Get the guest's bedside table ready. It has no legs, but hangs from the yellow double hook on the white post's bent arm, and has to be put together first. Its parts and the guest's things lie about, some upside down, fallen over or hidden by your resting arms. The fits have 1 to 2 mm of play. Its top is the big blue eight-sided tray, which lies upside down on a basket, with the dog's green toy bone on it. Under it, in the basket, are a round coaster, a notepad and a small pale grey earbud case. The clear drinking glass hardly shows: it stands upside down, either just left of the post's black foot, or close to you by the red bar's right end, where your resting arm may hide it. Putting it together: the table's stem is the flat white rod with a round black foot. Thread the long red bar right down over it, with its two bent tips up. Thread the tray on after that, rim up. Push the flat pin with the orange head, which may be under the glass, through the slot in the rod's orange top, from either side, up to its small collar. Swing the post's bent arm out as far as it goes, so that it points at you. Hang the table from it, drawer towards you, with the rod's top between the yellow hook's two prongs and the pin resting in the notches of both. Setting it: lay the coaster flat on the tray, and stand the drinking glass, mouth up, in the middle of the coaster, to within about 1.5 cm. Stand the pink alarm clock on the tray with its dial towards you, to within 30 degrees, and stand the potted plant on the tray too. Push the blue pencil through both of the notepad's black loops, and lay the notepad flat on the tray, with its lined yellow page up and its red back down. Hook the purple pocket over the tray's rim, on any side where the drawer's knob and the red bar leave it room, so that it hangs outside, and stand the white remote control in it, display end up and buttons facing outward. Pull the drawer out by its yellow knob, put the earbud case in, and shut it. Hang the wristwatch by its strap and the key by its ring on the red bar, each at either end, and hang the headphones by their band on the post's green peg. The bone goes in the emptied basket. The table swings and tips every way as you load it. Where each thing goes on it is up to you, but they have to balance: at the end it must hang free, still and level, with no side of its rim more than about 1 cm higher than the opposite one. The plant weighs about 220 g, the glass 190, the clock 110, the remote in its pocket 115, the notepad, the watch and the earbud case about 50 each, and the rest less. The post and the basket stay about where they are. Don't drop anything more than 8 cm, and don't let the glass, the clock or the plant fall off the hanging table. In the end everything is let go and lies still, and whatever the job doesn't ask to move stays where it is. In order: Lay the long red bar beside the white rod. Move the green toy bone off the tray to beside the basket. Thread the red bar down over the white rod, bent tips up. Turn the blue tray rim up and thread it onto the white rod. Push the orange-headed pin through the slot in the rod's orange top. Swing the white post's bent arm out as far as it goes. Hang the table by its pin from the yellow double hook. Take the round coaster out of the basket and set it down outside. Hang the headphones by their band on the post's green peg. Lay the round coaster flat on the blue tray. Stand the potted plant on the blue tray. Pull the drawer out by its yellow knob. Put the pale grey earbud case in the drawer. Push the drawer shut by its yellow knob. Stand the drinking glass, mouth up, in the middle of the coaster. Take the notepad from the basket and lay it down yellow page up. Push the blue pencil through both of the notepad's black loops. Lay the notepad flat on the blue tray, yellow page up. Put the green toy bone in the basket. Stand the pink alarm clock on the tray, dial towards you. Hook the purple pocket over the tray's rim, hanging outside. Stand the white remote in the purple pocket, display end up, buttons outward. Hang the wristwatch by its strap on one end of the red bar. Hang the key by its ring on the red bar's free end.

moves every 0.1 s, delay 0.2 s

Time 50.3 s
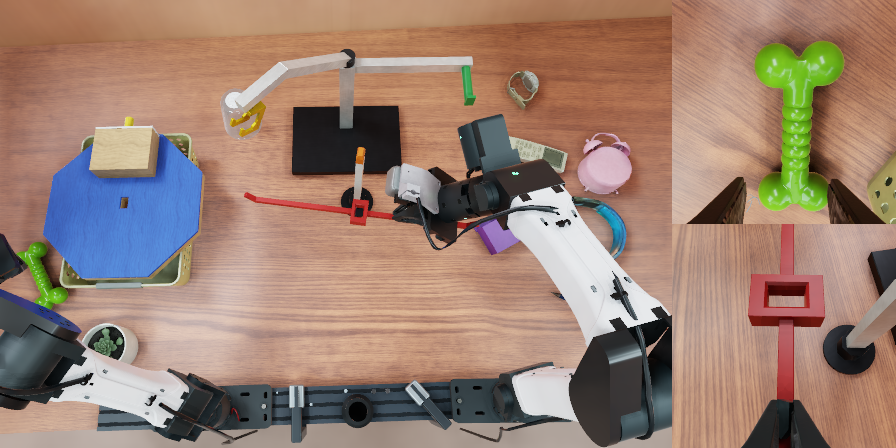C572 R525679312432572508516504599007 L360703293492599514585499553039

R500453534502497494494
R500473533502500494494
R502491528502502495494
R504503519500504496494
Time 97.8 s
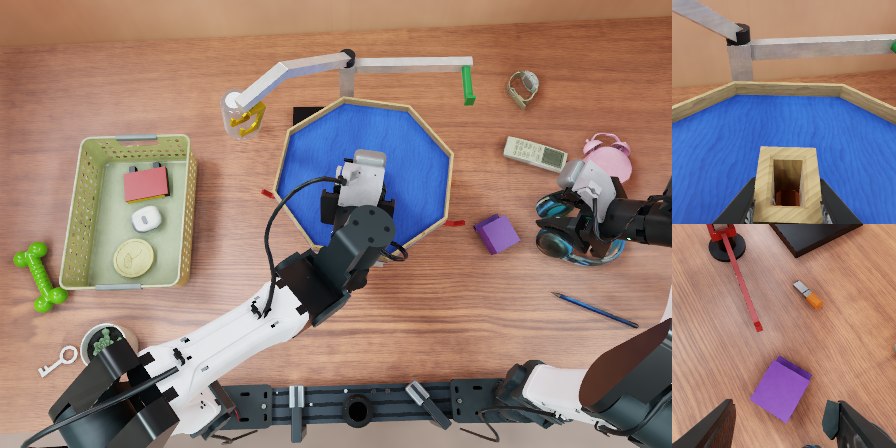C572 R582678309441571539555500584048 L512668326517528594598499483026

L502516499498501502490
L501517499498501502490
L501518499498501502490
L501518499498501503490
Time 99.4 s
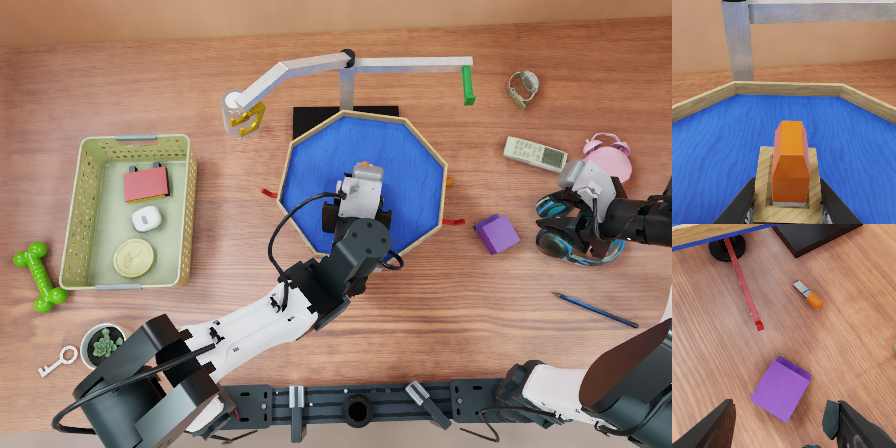C572 R582678309441571539555500584048 L512679326516527595599499483026

L502517498498502502490
L502517498499502502490
L502517499
L502516499498501502490
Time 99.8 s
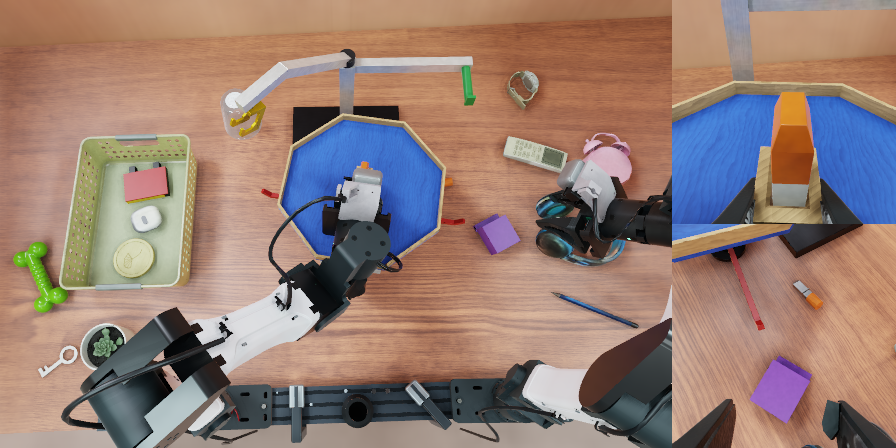C572 R582678309441571539555500584048 L512682326516527595599499483026

L502513499
L502513499
L501515498
L501514498500501501490
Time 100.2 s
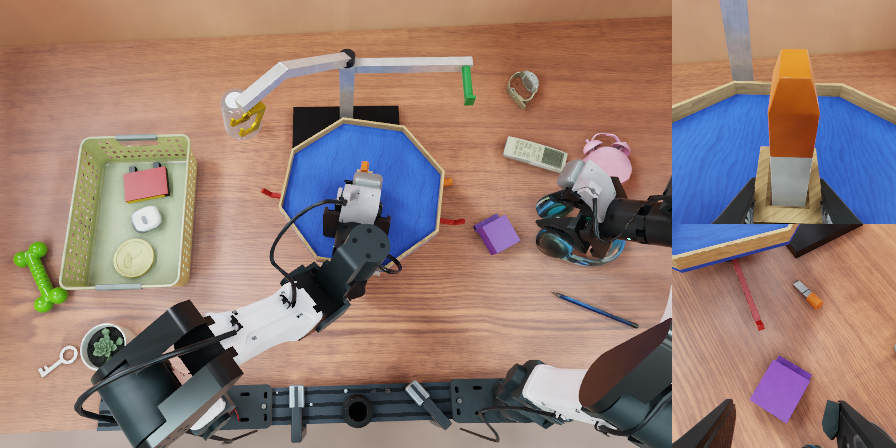C572 R582678309441571539555500584048 L512686326516528595599500483026

L501514498
L501514498
L501514498
L501513498
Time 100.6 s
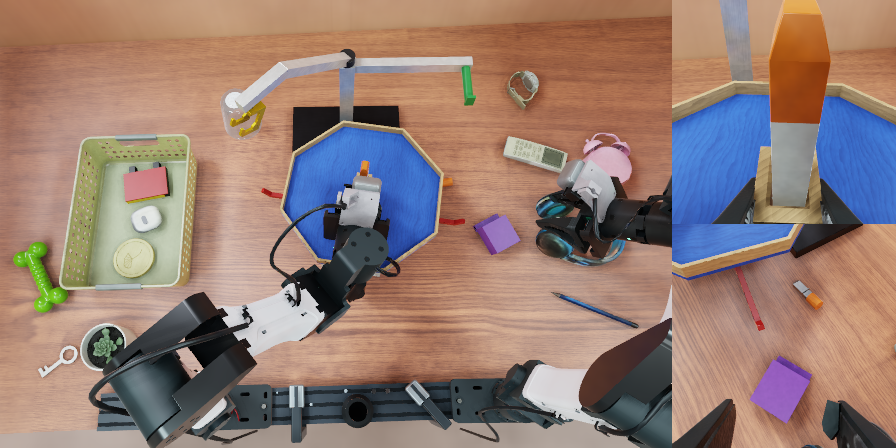C572 R582678309441571539555500584048 L512689326517527595599499483026

L501513498
L501514498
L501513499
L501513498
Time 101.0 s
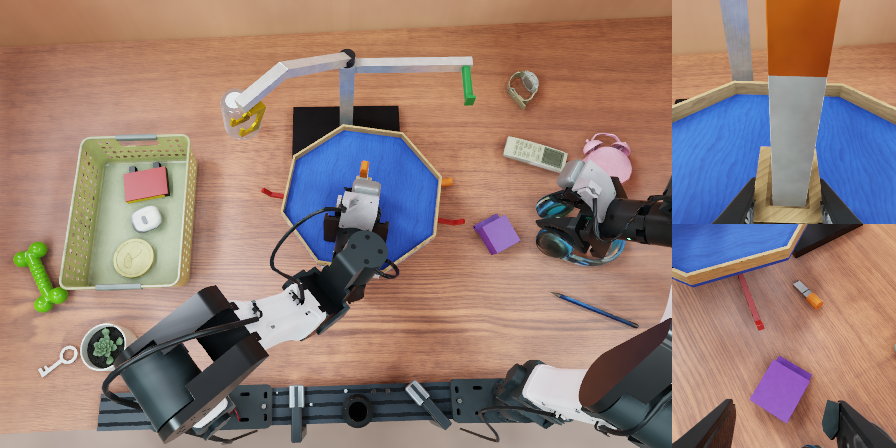C572 R582678309441571539555500584048 L512692326517527595599499483026

L501513498
L501514498
L501511498
L501511498
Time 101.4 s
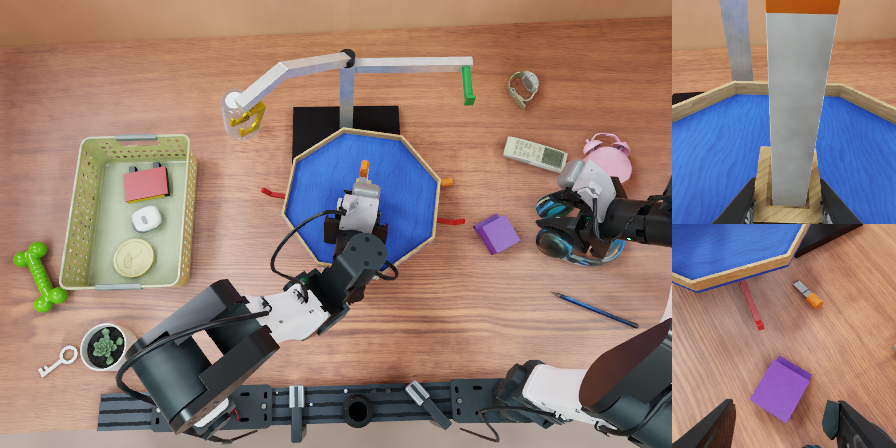C572 R582678309441571539555500584048 L512695326517527595599499483026

L501510498
L501512498
L501514498
L501514498500501502490
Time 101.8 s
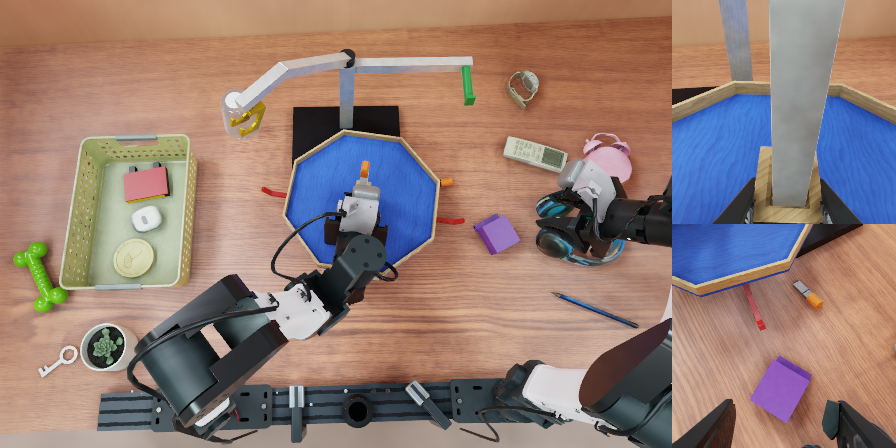C572 R582678309441571539555500584048 L512697326517527595599499483026

L501514498
L500515498
L500515497499501503490
L500515497499501503490
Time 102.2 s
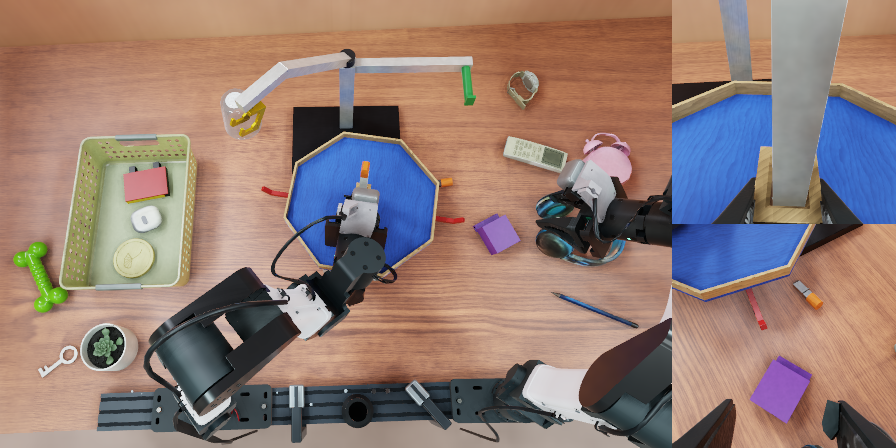C572 R582678309441571539555500584048 L513700326517526595599499483026

L500514497
L501511497
L500509497
L501508497
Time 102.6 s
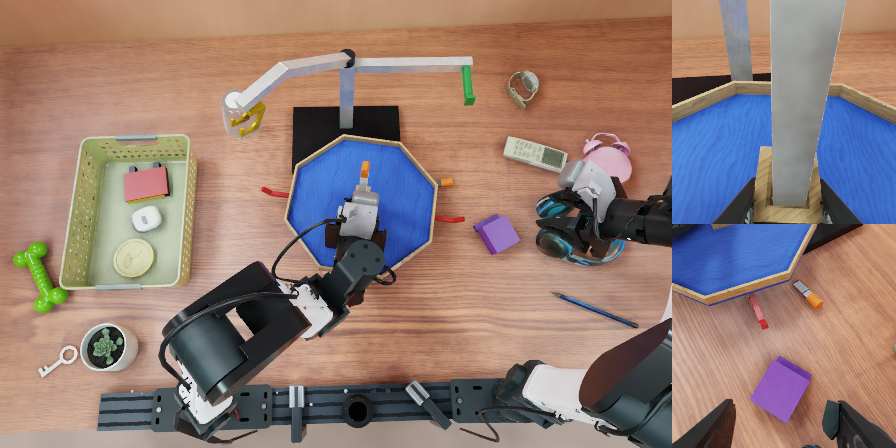C572 R582678309441571539555500584048 L512702326516525595599499483026

L501508497499502502490
L501508497499502502490
L501508497498502502490
L500508497498501502490
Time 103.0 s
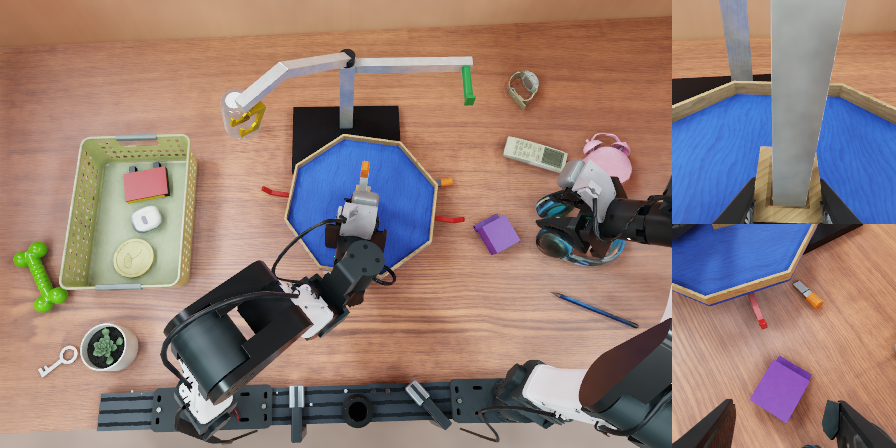C572 R582678309441571539555500584048 L512702326517525595599499483026

L501508497498501502490
L501507497498501502490
L500507498
L499507498
L499507498
L500500500500500500490
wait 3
L500500500500500500527
L500500500500500500527
L500500500500500500521
L501494501
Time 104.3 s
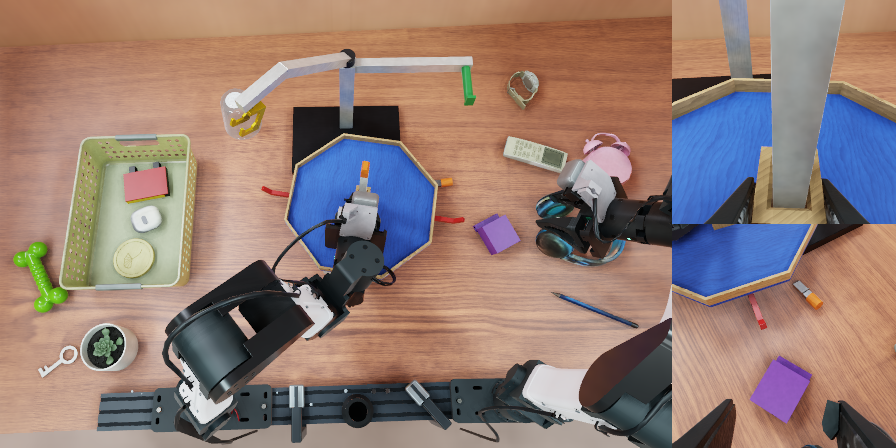C572 R582678309441571539555500584048 L512704326516526595599500483051

L502493501
L502493501
L502494501
L501494501
R496507512500493498500 L501482501
R491514524500486496500 L501471502
R492513521499487496500 L502470502503500497500
R492515523500485494500 L505464504507500496500
